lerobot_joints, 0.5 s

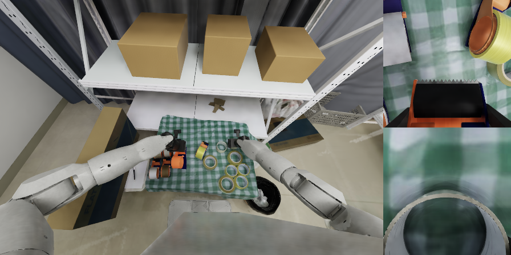R joints -24 -29 53 52 -67 -32 -17, 583 -279 35, 34 0 -94, 0 -100 0, 81. L joints 33 48 -73 -95 110 35 -40, 469 136 211, 14 -27 -95, -10 -96 26, 56. Torso joints -314. Base. Camera 161 60 1007, 51 1 -86, 0 -100 -1
{"right_j1.pos": -23.8, "right_j2.pos": -28.9, "right_j3.pos": 53.2, "right_j4.pos": 52.0, "right_j5.pos": -66.7, "right_j6.pos": -31.5, "right_j7.pos": -17.4, "right_grip.pos": 90, "left_j1.pos": 33.5, "left_j2.pos": 47.6, "left_j3.pos": -73.0, "left_j4.pos": -95.5, "left_j5.pos": 110.0, "left_j6.pos": 34.8, "left_j7.pos": -39.9, "left_grip.pos": 63, "t1.pos": -314.5, "forward.pos": 0.0, "left.pos": 0.0, "turn_left.pos": 0.0}

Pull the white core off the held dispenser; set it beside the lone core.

{"right_j1.pos": -23.9, "right_j2.pos": -28.7, "right_j3.pos": 53.4, "right_j4.pos": 51.7, "right_j5.pos": -66.6, "right_j6.pos": -31.2, "right_j7.pos": -17.2, "right_grip.pos": 100, "left_j1.pos": 33.5, "left_j2.pos": 47.6, "left_j3.pos": -73.0, "left_j4.pos": -95.5, "left_j5.pos": 110.0, "left_j6.pos": 34.8, "left_j7.pos": -39.9, "left_grip.pos": 45, "t1.pos": -314.5, "forward.pos": 0.0, "left.pos": 0.1, "turn_left.pos": 0.0}
